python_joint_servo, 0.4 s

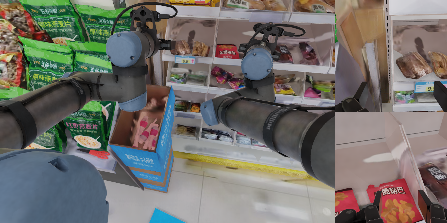R joints -63 -113 -113 7 52 26, 727 -248 75, 82 -28 -50, -33 -95 0, 50. L joints -89 -99 -116 0 85 3, 663 138 143, 82 -7 -57, -9 -100 0, 87. Camera 79 -2 609, 52 12 -84, 12 -99 -6
right.servo_j([-1.102, -1.973, -1.965, 0.116, 0.899, 0.449])
right.gripper.move(0.050)
left.servo_j([-1.545, -1.728, -2.029, 0.002, 1.484, 0.046])
left.gripper.move(0.087)

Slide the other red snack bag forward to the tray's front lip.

right.servo_j([-1.092, -1.892, -2.002, 0.043, 0.930, 0.458])
right.gripper.move(0.088)
